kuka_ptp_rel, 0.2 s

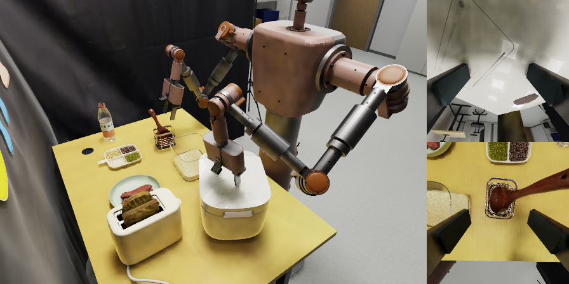R joints 121 -74 -80 -121 19 137 0, 374 -404 189, 28 2 -96, 0 -100 -1, 78. L joints -141 -87 145 -95 -62 119 -87, 422 159 222, -21 -5 -98, 21 -98 0, 78. Camera 857 722 847, -46 -69 -56, -83 55 0

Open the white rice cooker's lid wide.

R: PTP_REL {A1 3.18, A2 -3.04, A3 -3.19, A4 4.41, A5 -2.27, A6 -2.64, A7 1.66}
L: PTP_REL {A1 -1.83, A2 1.17, A3 -3.59, A4 -1.34, A5 -2.29, A6 2.15, A7 -6.75}
